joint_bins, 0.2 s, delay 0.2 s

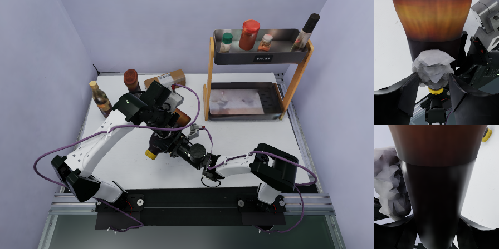R joints 66 97 39 54 16 69, 210 127 178, 66 75 -4, 26 -28 -93, 54. L joints -41 83 93 -71 1 2, 237 108 247, 38 -32 -87, -65 -76 0, 49. Camera -161 19 949, 51 0 -86, 0 -100 0

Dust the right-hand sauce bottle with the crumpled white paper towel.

128 128 128 128 128 128 38 129 128 129 127 128 129 15
